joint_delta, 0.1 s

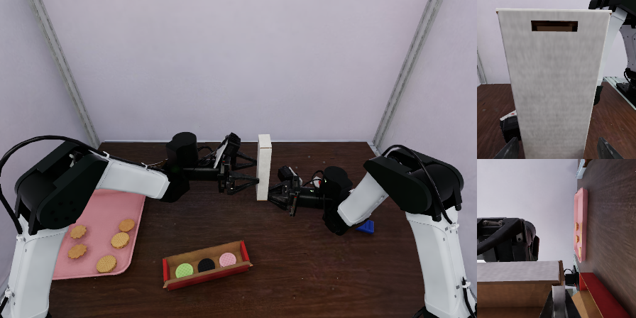R joints 26 126 50 79 -58 92, 350 -76 116, 12 99 2, 1 1 -100, 8. L joints -38 123 76 47 54 0, 349 -43 200, -3 -100 -1, -100 3 1, 67. Camera -161 -2 665, 77 0 -64, 0 -100 0

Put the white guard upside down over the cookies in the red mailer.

R500500500500500500492 L497500508499488505501
